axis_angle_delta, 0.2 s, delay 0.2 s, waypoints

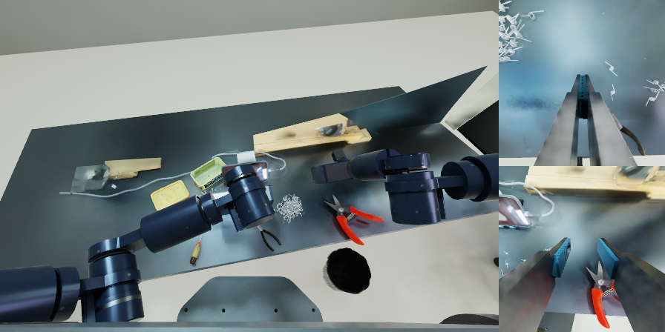R 516 -226 126, 47 11 -88, 21 -98 -1, 35. L 438 24 13, 15 2 -99, 16 -99 1, 0. Base. Head 0 57. Camera 157 -1 720, 54 0 -84, 0 -100 0

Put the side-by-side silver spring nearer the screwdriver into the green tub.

right position: 0.0 0.0 -0.1; rotation: 0.32 -0.69 -0.65 0.8; gripper: 3.5
left position: 1.0 1.0 3.0; rotation: -0.12 -0.30 -0.95 8.5
base: -0.1 0.0 0.0
head: 0.0 -0.3
